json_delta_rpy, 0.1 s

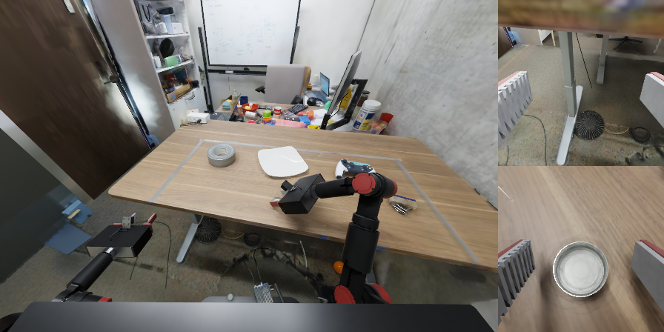R 479 -107 32, 44 51 -74, 76 -65 1, 63. L 441 409 -39, 94 0 -35, 0 -100 -1, 70. Base. Camera 104 0 514, 75 1 -66, 1 -100 -1

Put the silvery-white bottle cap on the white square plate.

{"right": {"position": {"x": -0.3, "y": 0.3, "z": -2.9}, "grip": 0.88}}
